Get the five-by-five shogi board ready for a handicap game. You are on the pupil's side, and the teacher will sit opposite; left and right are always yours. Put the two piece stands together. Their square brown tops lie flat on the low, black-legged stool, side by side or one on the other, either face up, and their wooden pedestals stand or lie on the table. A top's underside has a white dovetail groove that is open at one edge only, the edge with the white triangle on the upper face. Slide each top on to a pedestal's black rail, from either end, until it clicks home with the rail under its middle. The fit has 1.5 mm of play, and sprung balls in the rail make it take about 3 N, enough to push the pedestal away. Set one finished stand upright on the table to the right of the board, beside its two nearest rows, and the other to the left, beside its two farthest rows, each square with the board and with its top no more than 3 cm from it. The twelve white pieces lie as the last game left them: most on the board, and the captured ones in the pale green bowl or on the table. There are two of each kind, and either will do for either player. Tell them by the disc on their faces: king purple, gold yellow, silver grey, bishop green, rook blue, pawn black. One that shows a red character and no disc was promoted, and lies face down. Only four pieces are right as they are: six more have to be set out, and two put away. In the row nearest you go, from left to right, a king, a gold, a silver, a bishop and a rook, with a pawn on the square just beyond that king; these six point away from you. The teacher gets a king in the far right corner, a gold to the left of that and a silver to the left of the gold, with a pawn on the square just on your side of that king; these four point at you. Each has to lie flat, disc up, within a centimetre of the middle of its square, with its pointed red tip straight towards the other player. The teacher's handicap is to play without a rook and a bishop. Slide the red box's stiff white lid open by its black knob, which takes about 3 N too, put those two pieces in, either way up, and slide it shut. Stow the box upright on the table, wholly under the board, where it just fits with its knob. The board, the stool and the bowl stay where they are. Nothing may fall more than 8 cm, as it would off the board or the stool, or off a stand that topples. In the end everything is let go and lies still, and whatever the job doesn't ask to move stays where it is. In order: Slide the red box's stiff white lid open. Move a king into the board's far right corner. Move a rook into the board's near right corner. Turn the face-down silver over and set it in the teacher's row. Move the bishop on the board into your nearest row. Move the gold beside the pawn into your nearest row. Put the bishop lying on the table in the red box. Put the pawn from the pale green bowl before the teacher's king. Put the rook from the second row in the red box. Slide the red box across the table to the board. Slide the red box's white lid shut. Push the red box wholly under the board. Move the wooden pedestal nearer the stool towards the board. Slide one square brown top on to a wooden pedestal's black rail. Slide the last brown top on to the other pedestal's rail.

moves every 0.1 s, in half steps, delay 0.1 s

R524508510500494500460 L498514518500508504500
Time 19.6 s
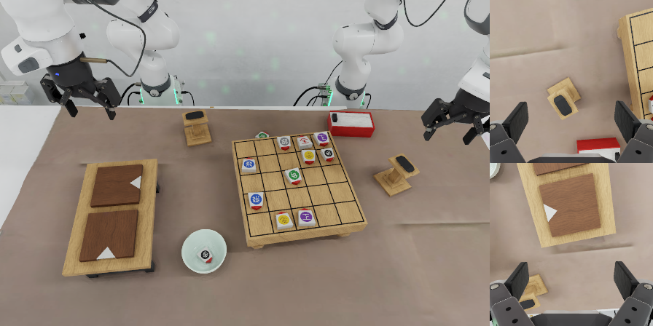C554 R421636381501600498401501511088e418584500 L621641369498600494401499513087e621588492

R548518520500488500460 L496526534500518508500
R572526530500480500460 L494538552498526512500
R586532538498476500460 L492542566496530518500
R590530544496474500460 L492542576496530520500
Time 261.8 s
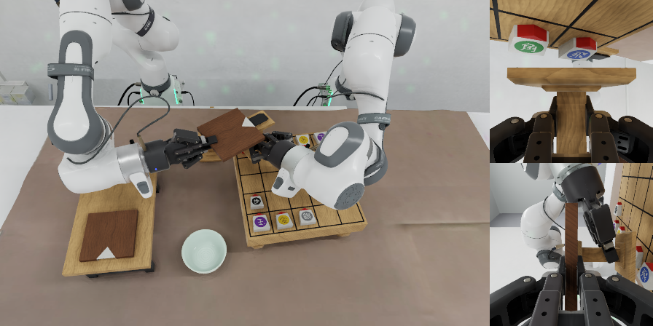C554 R490650379595497530503600502013e414601465 L513669400449537578416500445027e593622451

R502502508
R500502506
R500502504
hold
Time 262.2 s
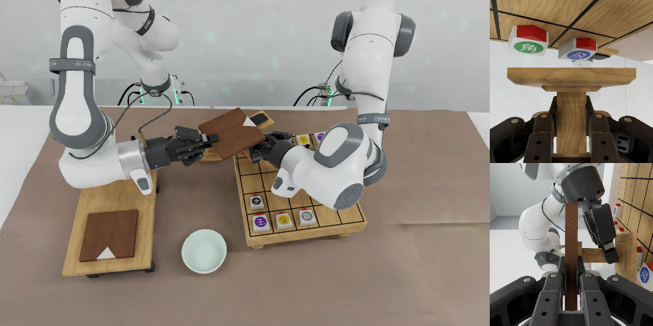C554 R490650380596498528501600501013e414600467 L513670400450537578416500446027e593622451

hold
R498504498
R498504498
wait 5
R504502502
R510502506
R516502510
R518502512
R516502510
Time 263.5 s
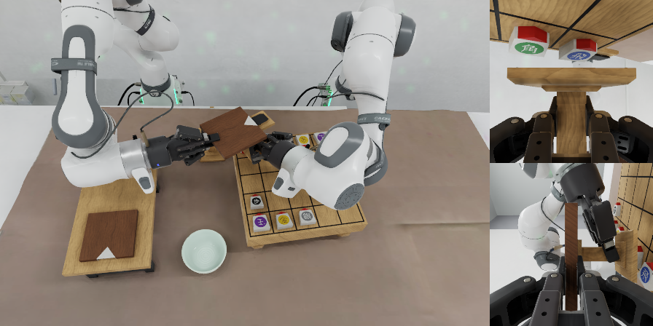C554 R491650381596498528501600501013e414599467 L513670400449537578416500445027e593622451

R518502512
R520502514
R520500514
R518500512
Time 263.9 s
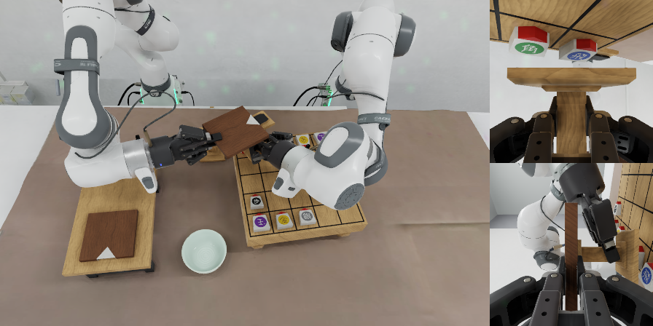C554 R493651382596498529502600501013e415599467 L513670400449537578416500445027e593622451

R514498510
R510498508
R510498506
R510498506
R510498506
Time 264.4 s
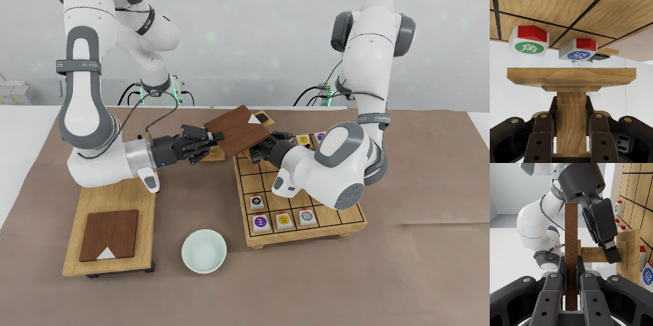C554 R494651382596497529502600502013e415599468 L513670400449537578416500445027e593622451

R508498506
R506498504
R504500502
hold
